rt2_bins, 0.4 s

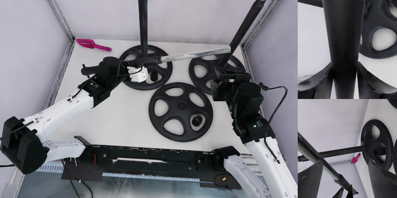R 288 -239 281, 96 0 -27, -27 -10 -96, 75. L 366 141 226, 83 -38 -40, -51 -26 -82, 37. Camera -107 9 825, 46 2 -89, 6 -100 0

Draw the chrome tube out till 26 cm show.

0 112 124 136 126 127 133 38 117 96 142 95 139 122 255
